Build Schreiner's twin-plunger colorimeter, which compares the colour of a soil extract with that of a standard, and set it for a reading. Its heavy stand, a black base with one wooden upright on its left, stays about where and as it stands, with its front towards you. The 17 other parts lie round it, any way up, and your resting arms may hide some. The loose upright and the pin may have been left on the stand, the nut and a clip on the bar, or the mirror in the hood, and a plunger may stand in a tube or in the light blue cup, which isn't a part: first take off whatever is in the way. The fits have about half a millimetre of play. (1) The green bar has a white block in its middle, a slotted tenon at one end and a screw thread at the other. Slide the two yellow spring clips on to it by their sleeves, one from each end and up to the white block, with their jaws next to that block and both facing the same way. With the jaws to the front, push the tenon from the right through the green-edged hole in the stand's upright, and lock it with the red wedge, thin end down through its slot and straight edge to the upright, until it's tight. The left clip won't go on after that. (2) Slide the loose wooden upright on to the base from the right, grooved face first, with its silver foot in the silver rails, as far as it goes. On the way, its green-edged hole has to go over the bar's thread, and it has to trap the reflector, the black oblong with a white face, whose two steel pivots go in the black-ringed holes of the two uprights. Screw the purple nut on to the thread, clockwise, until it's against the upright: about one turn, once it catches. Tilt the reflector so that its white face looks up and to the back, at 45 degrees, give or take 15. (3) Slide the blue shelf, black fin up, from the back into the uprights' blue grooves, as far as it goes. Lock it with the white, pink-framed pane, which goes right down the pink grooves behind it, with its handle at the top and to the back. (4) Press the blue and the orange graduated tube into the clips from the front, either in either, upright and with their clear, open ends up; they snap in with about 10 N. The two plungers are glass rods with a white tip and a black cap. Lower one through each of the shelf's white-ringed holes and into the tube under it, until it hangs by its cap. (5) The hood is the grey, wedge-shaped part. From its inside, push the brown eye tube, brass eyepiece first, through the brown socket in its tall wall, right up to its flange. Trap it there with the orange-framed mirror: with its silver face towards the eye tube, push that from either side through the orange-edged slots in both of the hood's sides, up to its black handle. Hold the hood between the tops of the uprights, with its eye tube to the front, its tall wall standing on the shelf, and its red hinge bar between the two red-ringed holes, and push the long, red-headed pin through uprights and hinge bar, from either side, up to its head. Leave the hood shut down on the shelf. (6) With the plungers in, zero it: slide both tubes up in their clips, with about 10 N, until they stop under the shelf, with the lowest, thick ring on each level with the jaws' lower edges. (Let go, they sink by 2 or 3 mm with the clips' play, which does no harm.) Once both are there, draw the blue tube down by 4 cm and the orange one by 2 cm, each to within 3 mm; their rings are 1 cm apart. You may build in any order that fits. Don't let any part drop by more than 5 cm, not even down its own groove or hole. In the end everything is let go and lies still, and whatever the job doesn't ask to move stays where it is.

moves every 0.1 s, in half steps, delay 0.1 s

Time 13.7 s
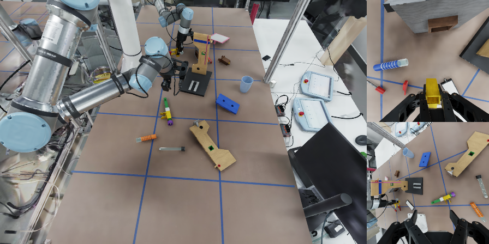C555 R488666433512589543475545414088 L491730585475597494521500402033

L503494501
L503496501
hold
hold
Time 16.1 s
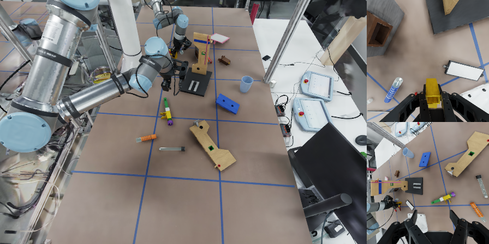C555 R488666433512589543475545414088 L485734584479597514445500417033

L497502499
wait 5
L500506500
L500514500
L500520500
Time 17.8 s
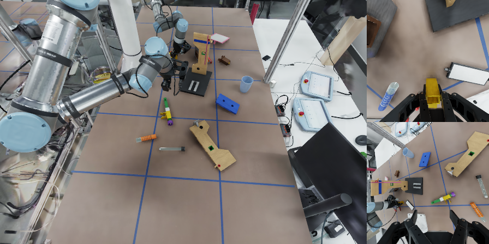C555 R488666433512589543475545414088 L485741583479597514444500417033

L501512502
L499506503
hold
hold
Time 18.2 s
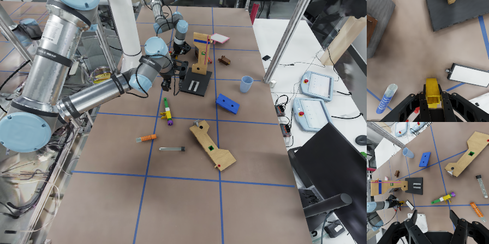C555 R488666433512589543475545414088 L485743583479597514444500417033

hold
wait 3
L501498497500500500522
L501498497500500500522
L501500497500500500522
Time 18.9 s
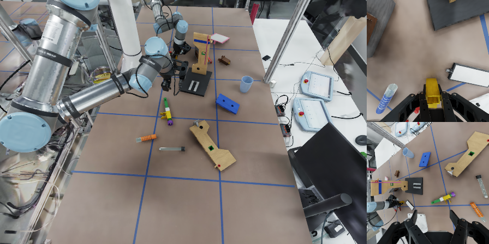C555 R488666433512589543475545414088 L485743584479597515444500417033

L501500497500500500522
L501500497500500500517
hold
hold
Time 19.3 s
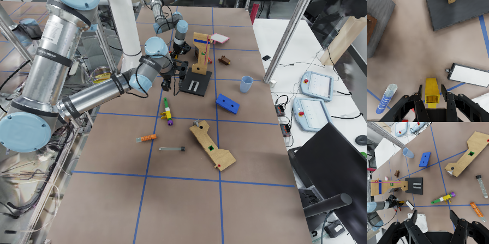C555 R488666433512589543475545414088 L485743583479597514444500417055

hold
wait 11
R497512503499494498460 L504484499
R493526505499490496460 L506468493
R488554509496470491460 L512444491
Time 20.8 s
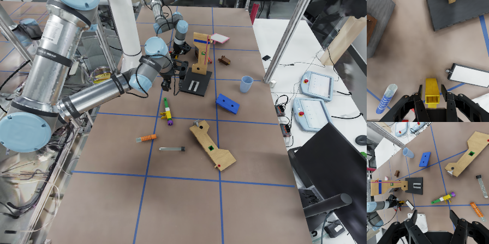C555 R488666433512589544475545414088 L485743583479597515444500417055

R485578510495454487490 L516424487
R482596514492430480461 L515420488495500493500
R478606515490412474476 L512422491490500487500
R478608515489398468487 L496442501477500468500
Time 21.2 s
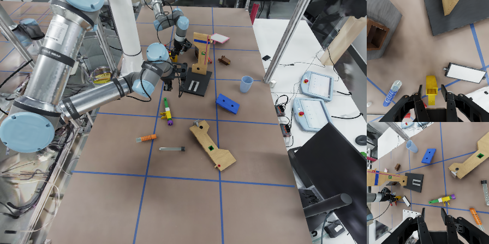C555 R486674434509590544493544411048 L487735582479597514444500417055

R478606515489390466487 L482462514468500452500
R480602514488384464500 L460486524456500436500
R480598514488382464500 L444500533446500422500
R479596512488380464500 L435504538442500417500
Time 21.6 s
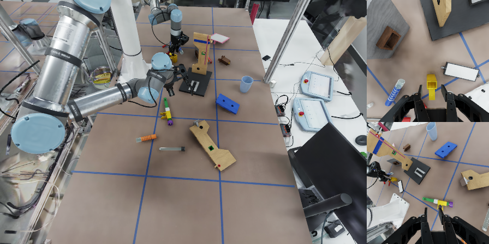C555 R484687436503591542539538416035 L485731584497600503443501418055

R480594510488380464500 L430504540439498414500
R480594510488380464500 L426500542436498413500
R480596510488380464500 L425496544436498413500
R479602512486380465500 L426494546437498415500
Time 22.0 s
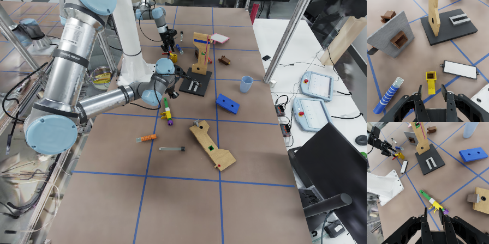C555 R481698438497593537579525444035 L477733588532592479443501418055

R479606512486380465500 L429494549439498416500
R480614514487388466500 L444498543447498426500
R479620519488394468500 L459502538455498434500
R483622522491418476500 L488514520467498453500
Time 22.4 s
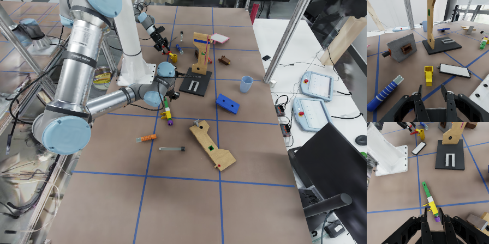C555 R479710439495595529599509489035 L470733592561568458443500418055

R486624525493438481500 L513524499477498468500
R490606523496462489500 L527530487486498482500
R493590520498478494500 L534530478494500490500
R495562515499488496500 L529522482498500494500
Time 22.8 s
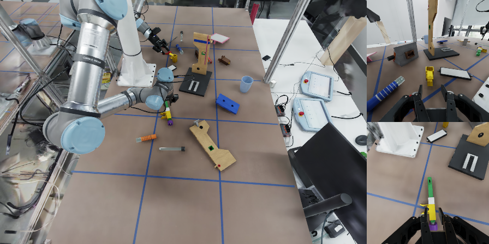C555 R477724442495597525599501517035 L470736593571552452444500417055

R497538510499494498500 L520514486
R500522504 L512508491
R501510502 L504504494
R501506502 L503502497
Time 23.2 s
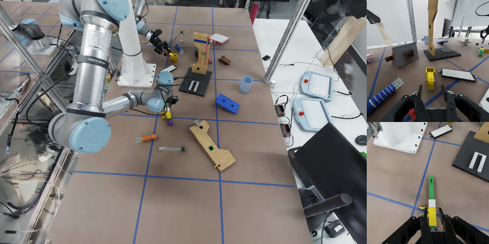C555 R477730443495597524598500521035 L473738592571550451443501417055

hold
hold
hold
hold
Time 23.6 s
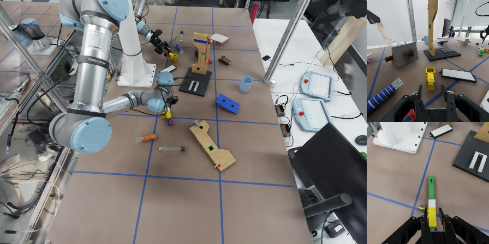C555 R477731443495597524598500521035 L473738591571550451443501418055

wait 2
R499514503
R498528507
R496554512
R497576519502500499500
R497582520
R497580520
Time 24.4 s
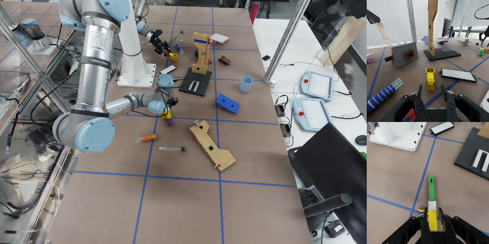C555 R476736445495597524598500521035 L473738591571550451443501418055

R496570517
R497558514
R497540510
R498526507
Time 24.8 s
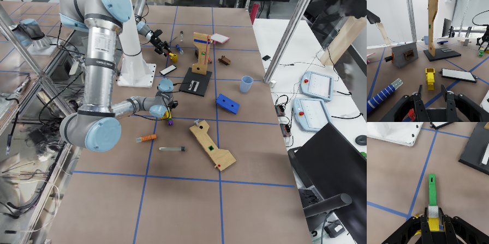C555 R476745447495597525598499521035 L473738591571550451443501417055

R500514504
R499506503
hold
hold
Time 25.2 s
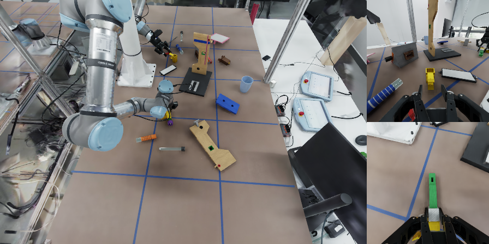C555 R476747447495597525598499521035 L473738591571550451443501418055

hold
R500500500500500500466
R500500500500500500466
R500500500500500500466
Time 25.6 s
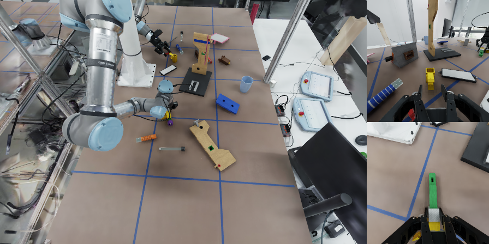C555 R476747448495597525598499521035 L473738591571550451443501418055

hold
R500500500500500500474
R500500500500500500474
R500500500500500500474
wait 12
R500490500
R500482500
R500460500
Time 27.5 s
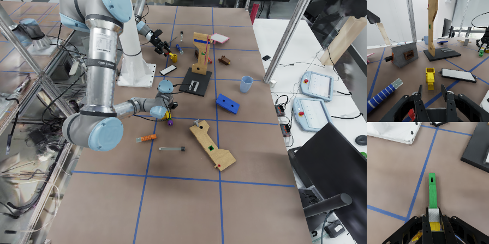C555 R476747448495597525598499521027 L473738591571550451443501418055

R501442497
R501428497
R501420497
R499428498
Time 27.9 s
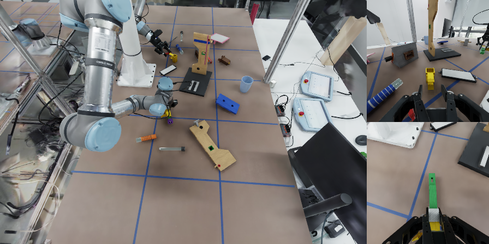C555 R476742448495597525598499521027 L473738591571550451443501418055

R499436498
R499456498
R499472498
R499484498
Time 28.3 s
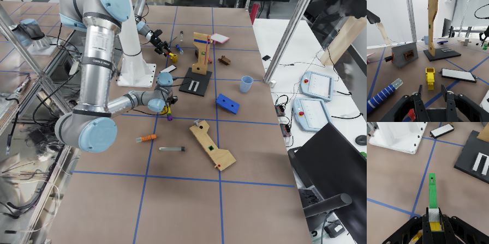C555 R476734448495597525598499521027 L473738591571550451443501418055

R499490498
R501494497
hold
hold
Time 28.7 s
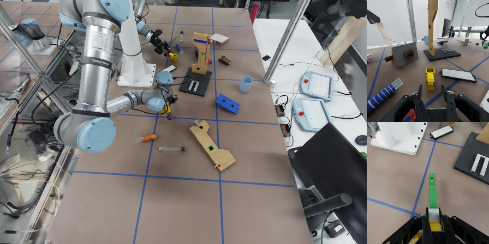C555 R476733448495597525598499521027 L473738591571550451443500418055

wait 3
L510508494
L520516486
L541530473
L558540462497498499500
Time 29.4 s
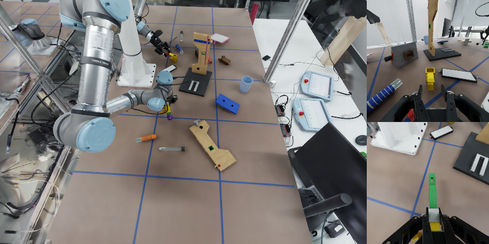C555 R476732447495597525598499521027 L474739591571550451443501418055

L562544461
L562542461
L553536466
L545530472
